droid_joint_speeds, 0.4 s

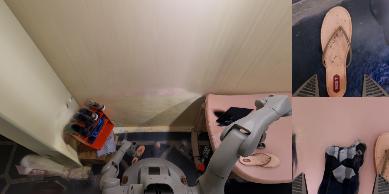R joints 104 -6 117 -74 -118 -63 -48, 354 -652 817, 0 -32 -95, -98 -17 5, 119. L joints 28 25 39 -66 -23 66 -18, 424 199 106, 4 -15 -99, -45 -89 12, 78. Camera -60 32 1655, 66 3 -75, 2 -100 -3

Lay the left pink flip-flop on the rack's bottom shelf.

[0.00, 0.00, 0.00, 0.00, 0.00, 0.00, 0.00, 0.00, 0.26, -0.11, -0.06, 0.12, 0.12, -0.48, 0.31, 0.33]
